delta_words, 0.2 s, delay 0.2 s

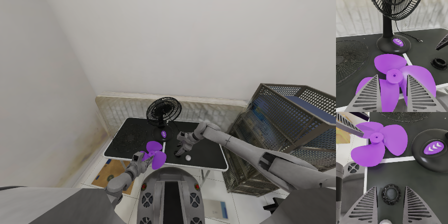R 81 741 424, -44 89 10, 21 0 98, 70. L -153 726 371, 23 60 77, 96 1 -29, 69. Base. Camera 811, 0 62 78, 100 0 0

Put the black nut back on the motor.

R right 2 down 4 away 1 tipaway 0 open 1 L right 0 tipaway 0 open 1 B500500500
